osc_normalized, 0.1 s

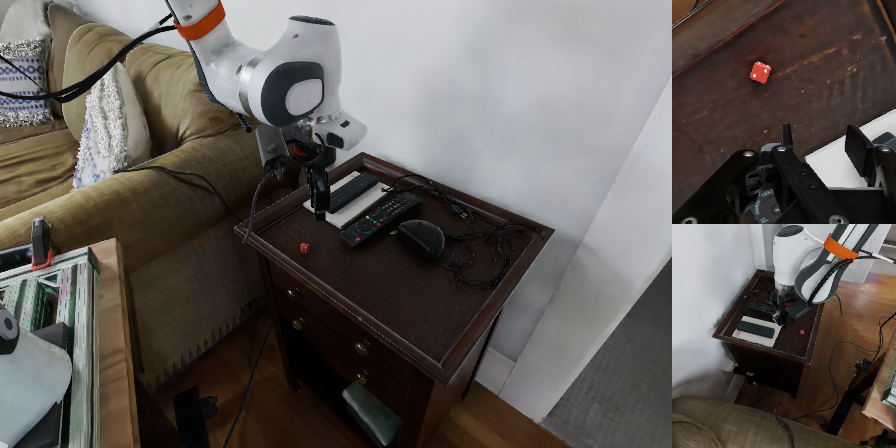R 492 197 64, -3 -1 -100, 21 98 -1, 45. Camera 274 -357 522, 32 69 -64, 89 -45 -3

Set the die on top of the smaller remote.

[-0.030, -0.018, -0.003, 0.003, -0.001, -0.048, -0.03]
